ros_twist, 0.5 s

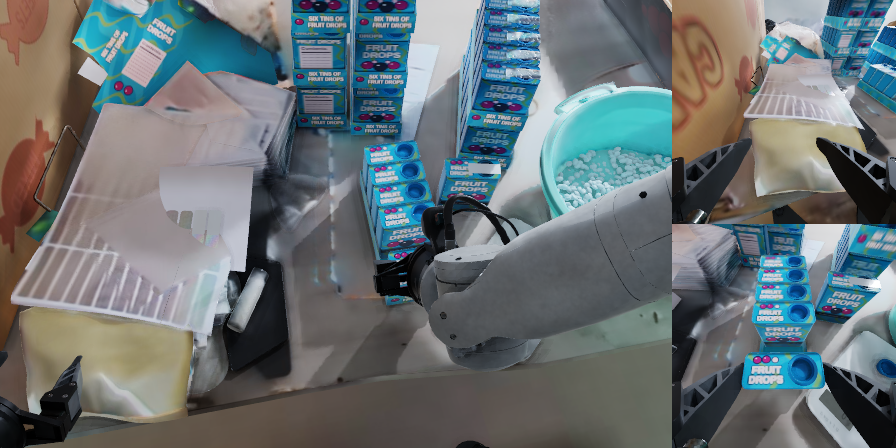R 419 -161 83, 58 -2 -82, -3 -100 0, 81. L 359 299 141, 78 -23 -58, -27 -96 1, 82. Camera 106 12 794, 49 -10 -87, -19 -98 0

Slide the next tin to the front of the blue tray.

right_twist: {linear: {x: -0.019, y: 0.001, z: 0.058}, angular: {x: 0.00, y: 0.00, z: 0.00}}
right_gripper: {position: 0.082}
left_twist: {linear: {x: 0.000, y: 0.000, z: 0.000}, angular: {x: 0.00, y: 0.00, z: 0.00}}
left_gripper: {position: 0.082}
